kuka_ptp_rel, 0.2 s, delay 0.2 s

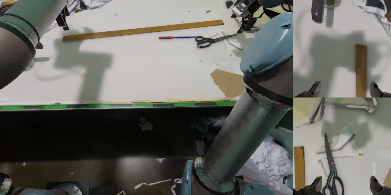R joints 68 -57 73 -110 -87 -116, 725 -441 160, 7 3 -100, -99 -8 -7, 88. L joints 83 -53 65 -102 -89 77, 750 346 167, 0 0 -100, 99 11 0, 88. Camera 76 10 778, 42 -3 -91, -3 -100 1

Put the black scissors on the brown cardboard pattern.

R: PTP_REL {A1 0.54, A2 1.69, A3 -0.80, A4 -0.49, A5 -0.36, A6 -1.87}
